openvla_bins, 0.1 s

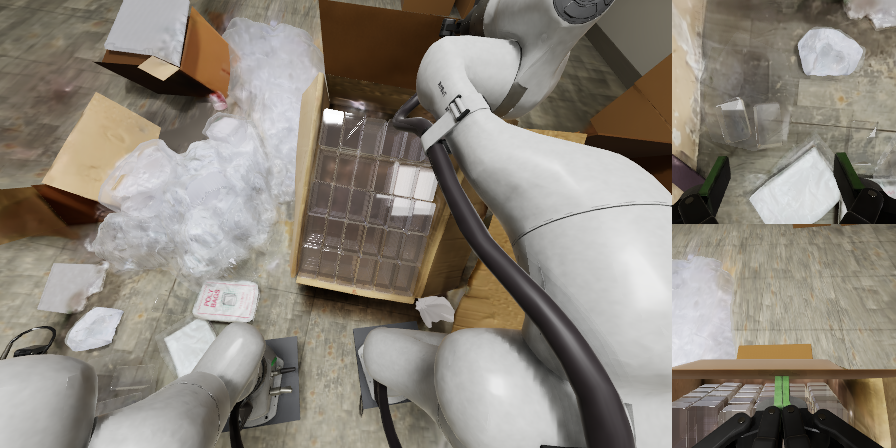R 276 -422 525, 5 -52 85, 99 13 2, 0. L -752 392 586, -39 40 83, 0 -90 43, 91. Camera 1110, 6 -43 -90

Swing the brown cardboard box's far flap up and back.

129 123 129 128 128 128 0 128 128 128 128 128 128 254
